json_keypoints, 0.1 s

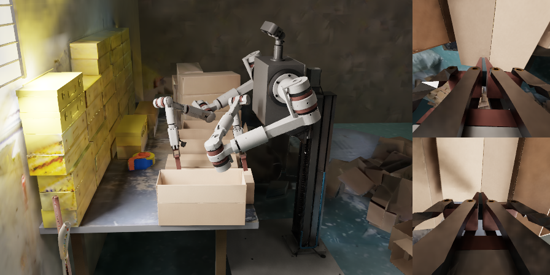R 474 64 150, -12 27 -95, 5 96 27, 0. L 160 116 153, -18 23 -96, -10 -97 -22, 0. Camera 524 1775 922, -10 -93 -34, -99 11 0
{"right": {"points": [488.5, 31.5, 264.7, 473.2, 54.4, 147.5, 474.3, 73.6, 152.8]}, "left": {"points": [181.7, 88.1, 268.1, 159.1, 106.2, 151.2, 161.1, 125.6, 155.6]}}

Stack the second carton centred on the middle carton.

{"right": {"points": [507.5, 26.8, 266.4, 491.8, 57.3, 151.0, 492.5, 76.2, 157.6]}, "left": {"points": [142.3, 76.7, 268.0, 114.9, 103.7, 153.9, 117.1, 122.7, 159.6]}}
